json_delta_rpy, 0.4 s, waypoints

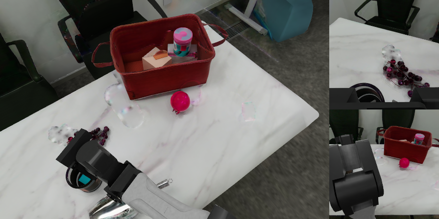R 460 9 108, 84 7 -53, 9 -100 0, 29. Camera 170 19 771, 27 -39 -88, -82 -57 0

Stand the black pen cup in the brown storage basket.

{"arm": {"position": {"x": 4.8, "y": 0.8, "z": -9.6}, "rotation": {"roll": -0.2, "pitch": 0.2, "yaw": -0.5}, "grip": 0.39}}
